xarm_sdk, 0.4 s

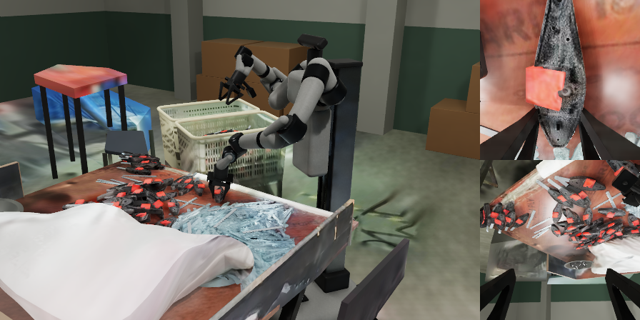R 276 -242 351, 57 3 -82, -2 100 1, 89. L 383 -10 17, 7 -11 -99, -92 38 -10, 38. Camera 920 1698 825, -32 -88 -34, -94 35 0
right.set_servo_cartesian([276.4, -241.9, 351.4, 179.0, 35.0, -179.2])
right.set_gripper_position(844)
left.set_servo_cartesian([383.0, -10.2, 17.3, -174.1, -4.1, -113.1])
left.set_gripper_position(359)

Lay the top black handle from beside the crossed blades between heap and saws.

left.set_servo_cartesian([383.0, -10.0, 15.8, -174.0, -3.5, -113.2])
left.set_gripper_position(502)
